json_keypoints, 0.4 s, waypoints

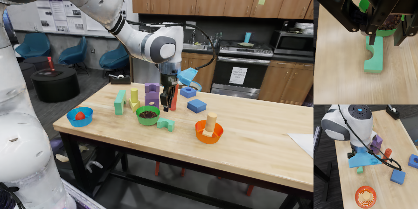R 487 -177 108, -3 -1 -100, 100 8 -3, 35. Camera -124 -427 505, 77 39 -50, 45 -89 2
{"arm": {"points": [491.0, -175.8, 227.8, 460.0, -179.1, 108.7, 514.9, -174.7, 107.1]}}

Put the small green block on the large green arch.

{"arm": {"points": [485.6, -180.1, 189.2, 457.8, -181.4, 69.3, 512.7, -179.1, 69.2]}}
